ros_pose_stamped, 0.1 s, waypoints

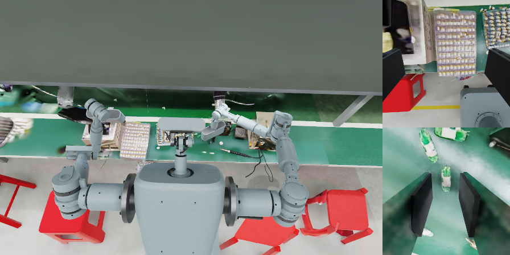R 524 -166 22, 0 0 -100, 50 -87 0, 28. L 447 380 338, 33 0 -95, -2 -100 -1, 88. Camera -193 -29 1359, 52 0 -85, 3 -100 2
right_pose: {position: {x: 0.5244, y: -0.1658, z: 0.0221}, orientation: {x: -0.966, y: -0.257, z: 0.000, w: 0.002}}
right_gripper: {position: 0.0277}
left_pose: {position: {x: 0.4472, y: 0.3798, z: 0.3380}, orientation: {x: -0.986, y: 0.011, z: -0.165, w: 0.001}}
left_gripper: {position: 0.0877}

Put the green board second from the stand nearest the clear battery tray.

right_pose: {position: {x: 0.5248, y: -0.1656, z: 0.0150}, orientation: {x: -0.965, y: -0.261, z: -0.004, w: 0.001}}
right_gripper: {position: 0.0282}
left_pose: {position: {x: 0.4466, y: 0.3817, z: 0.3371}, orientation: {x: -0.986, y: 0.011, z: -0.165, w: 0.001}}
